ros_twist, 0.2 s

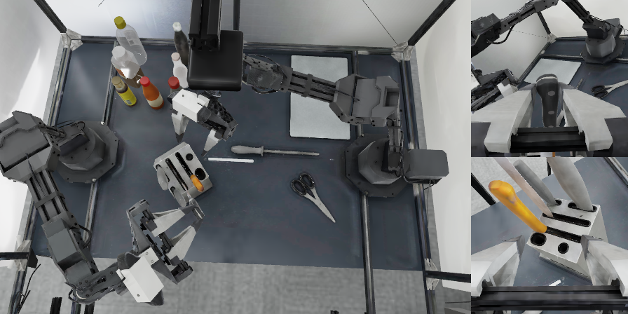R -44 86 304, -65 35 -67, 48 88 -1, 62. L -217 54 435, 64 -74 -20, -74 -53 -41, 23. Camera -267 -27 1037, 26 1 -96, 5 -100 0

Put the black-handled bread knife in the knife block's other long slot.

right_twist: {linear: {x: 0.000, y: 0.000, z: 0.000}, angular: {x: 0.00, y: 0.00, z: 0.00}}
right_gripper: {position: 0.062}
left_twist: {linear: {x: 0.050, y: 0.033, z: -0.126}, angular: {x: 0.00, y: 0.00, z: 0.00}}
left_gripper: {position: 0.000}
